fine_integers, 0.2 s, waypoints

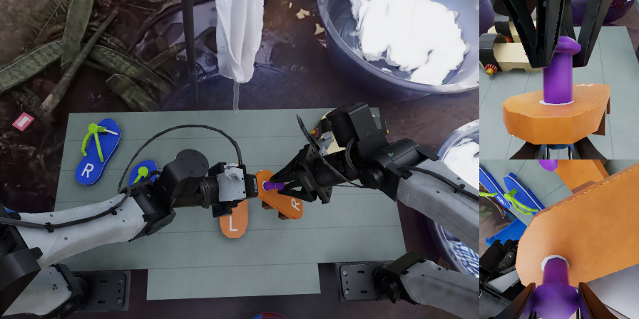R 200 -98 279, -5 76 -65, -66 -51 -55, 29. L 198 -47 244, 12 -89 -45, -99 -10 -6, 17. Camera 55 3 883, 31 -3 -95, -3 -100 2
19984,-9754,27884,-21729,7885,4363,2891,19824,-4658,24404,16201,-15185,10657,1694

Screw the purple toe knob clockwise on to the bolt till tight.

19981,-9752,27906,-21537,8594,4692,0,19730,-4653,24377,16172,-15253,10626,0
